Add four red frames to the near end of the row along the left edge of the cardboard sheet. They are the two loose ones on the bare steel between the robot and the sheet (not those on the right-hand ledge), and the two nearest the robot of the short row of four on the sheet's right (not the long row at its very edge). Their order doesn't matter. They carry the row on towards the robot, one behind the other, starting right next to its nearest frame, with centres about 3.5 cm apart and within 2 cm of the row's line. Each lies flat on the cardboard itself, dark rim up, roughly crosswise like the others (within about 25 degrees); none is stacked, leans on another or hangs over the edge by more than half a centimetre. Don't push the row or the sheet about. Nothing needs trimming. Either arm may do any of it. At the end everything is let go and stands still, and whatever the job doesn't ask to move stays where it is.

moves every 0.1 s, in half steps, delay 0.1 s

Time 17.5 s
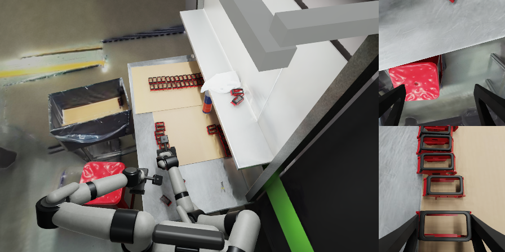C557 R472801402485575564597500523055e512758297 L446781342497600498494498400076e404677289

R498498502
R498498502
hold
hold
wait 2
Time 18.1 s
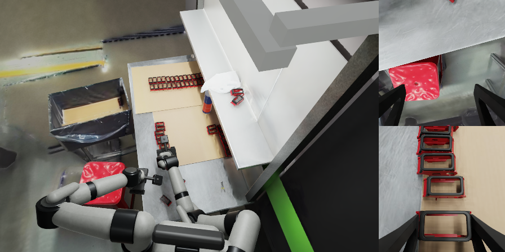C557 R472801402485575564597500523055e512758298 L446781342497600498494498400076e404677289

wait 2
R499510506
R499520512
R499528514
R498528516
R497522514
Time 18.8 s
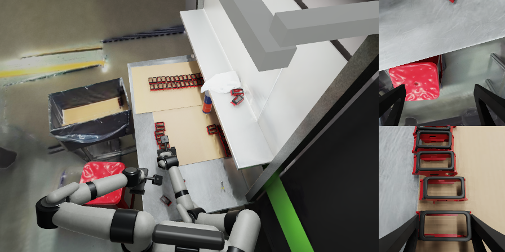C557 R472806404485575564597500523055e512757300 L446781342497600498494498400076e404677289

R497514510
R497504506
hold
hold
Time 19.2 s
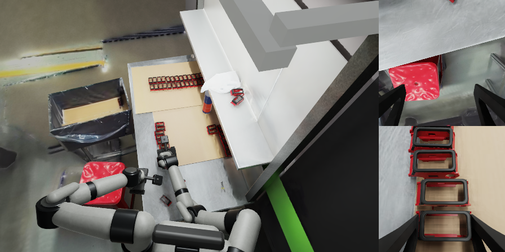C557 R471809406484575564597500523055e512755302 L446781342497600498494498400076e404677289

hold
hold
R500498500500500500528
R500496500500500500528
R502484498500500500518
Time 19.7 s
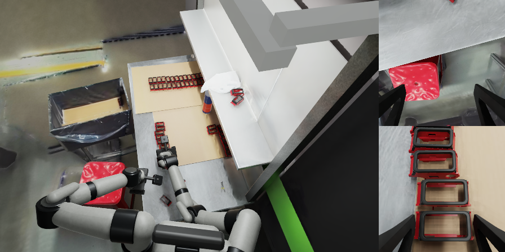C557 R471809406484575564597500523072e512755302 L446781342497600498494498400076e404677289

R502472496
R505440491
R511420487
R562436498
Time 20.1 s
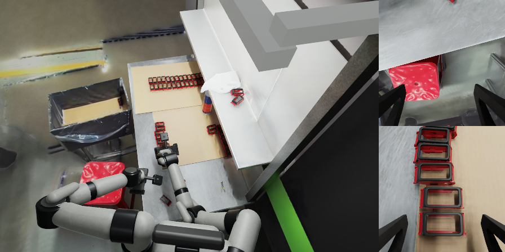C557 R472798406485574565597499523081e512756301 L446781342497600498494498400076e405677289

R609476503
R643508508 L504502500500508500500
R636506511 L508504497500516500500
R630494517 L518510494500538498500e509490505
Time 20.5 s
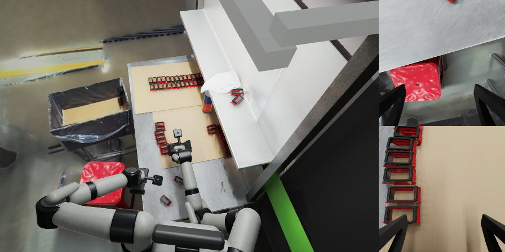C557 R493793407485575564597501523081e521760300 L447781343498600498491498400076e405677290

R632494517 L525514491500554498500e511490509
R630498515 L534512497500568500500
R626498514 L540512500502574500500
R604496512 L538516494502578500500
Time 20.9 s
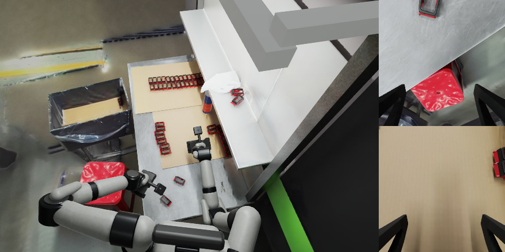C557 R519792411485575565597501523081e536763301 L453784341499600499452499412076e406676292

R585496510 L537522484498578500500
R553498505 L537520488498578500500
R532496503 L539518492500578500500
R512496501 L539518490500578500500
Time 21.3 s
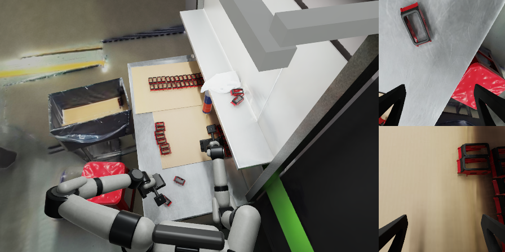C557 R534792413486576564597500522081e545762302 L461788339499600500413499451076e409678297

R502496500 L541520490500578498500
L541520492500578498500
L541520492500578498500
L543520490500578498500
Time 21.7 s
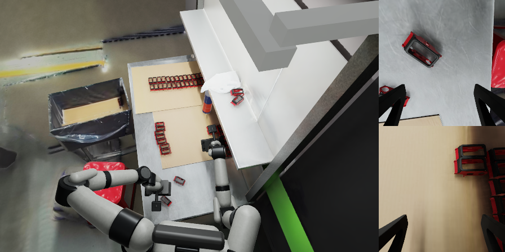C557 R535792414485575564597500523081e546762303 L469792337499600500400499504076e413680306

L543522492500576498500
L535524493500562498500
L529526493500552498500
L520526494500532500500
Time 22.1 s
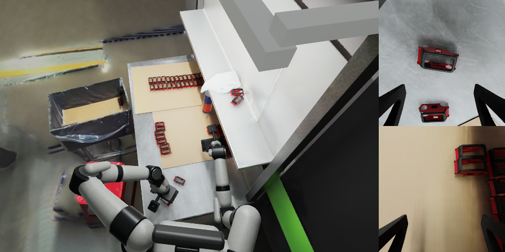C557 R535792413485575564597500523081e547762302 L476796335500600501414500551076e420683315

L512526497500518500500e508528517
L504516500500506500500e499520506
L500508498
L500498504
